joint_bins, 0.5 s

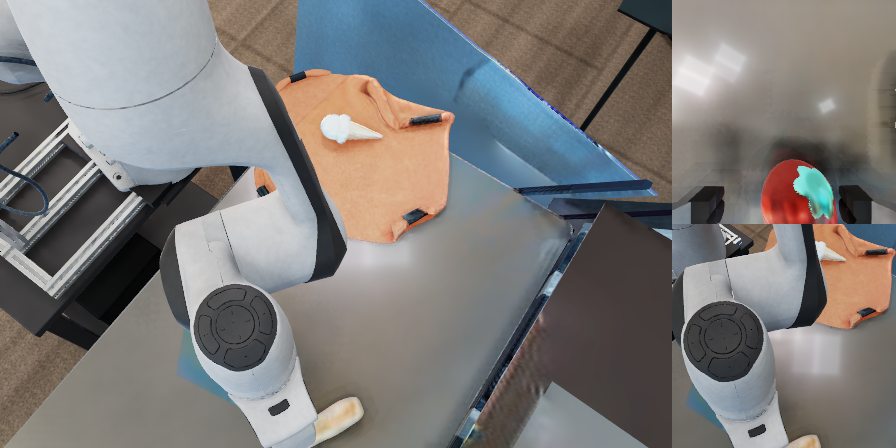R joints -11 15 -14 -153 11 167 -53, 366 -186 25, -1 -1 -100, 90 -44 -1, 66. Camera 502 -226 795, -22 31 -92, 81 58 0

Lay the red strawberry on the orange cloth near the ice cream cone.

130 128 127 128 129 128 127 218
